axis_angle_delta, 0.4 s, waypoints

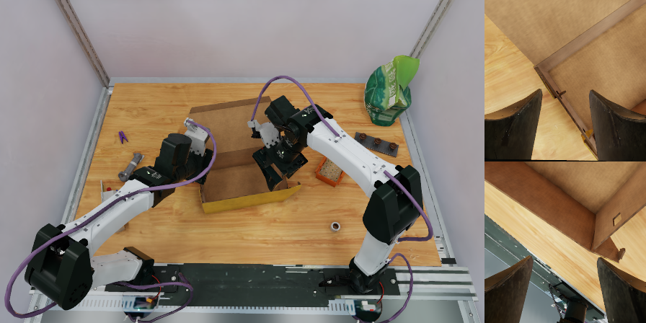R 242 -77 153, -2 32 -95, 66 -71 -25, 73. L 301 152 126, 70 -33 -63, -42 -91 1, 50. Camera -162 10 956, 50 2 -87, 1 -100 -1

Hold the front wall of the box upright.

right position: 1.5 -0.9 1.0; rotation: -0.24 0.01 -0.97 23.8; gripper: 8.7
left position: -0.2 -0.2 0.3; rotation: 0.28 0.38 -0.88 1.2; gripper: 5.1
